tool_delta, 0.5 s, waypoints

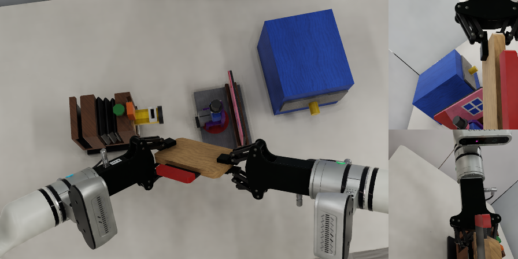R 50 728 140, -88 42 24, -10 -64 76, 11. L -44 781 172, 76 44 48, 11 65 -76, 20. Camera 921, 0 97 26, 100 0 0

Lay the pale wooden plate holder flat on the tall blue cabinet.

R500500500500500500489 L500500459500500500499
